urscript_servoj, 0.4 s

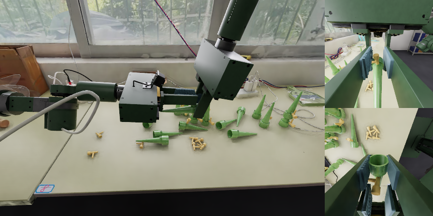R joints 38 76 2 -93 -51 -86 -12, 452 -86 157, 1 22 -97, -100 -7 -3, 27. L joints -13 63 2 -119 -46 6 -56, 450 -63 194, 6 -99 -9, -100 -6 0, 22. Torso joints 371. Base. Head 0 35. Camera 131 -2 377, 83 1 -56, 1 -100 -1
servoj([0.6611, 1.3228, 0.0402, -1.6169, -0.8948, -1.5021, -0.2096]) # right
rq_move(175) # right
servoj([-0.2218, 1.0977, 0.0316, -2.0779, -0.8080, 0.1037, -0.9742]) # left
rq_move(189) # left
set_torso([0.371])
set_base([0.000, 0.000, 0.0000])
set_head([0.0001, 0.6021])

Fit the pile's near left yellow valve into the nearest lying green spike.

servoj([0.6640, 1.3211, 0.0407, -1.6168, -0.8955, -1.5031, -0.2088]) # right
rq_move(255) # right
servoj([-0.3913, 0.9738, 0.1518, -2.1357, -0.8913, -0.0228, -0.9949]) # left
rq_move(191) # left
set_base([0.000, 0.000, -0.0023])
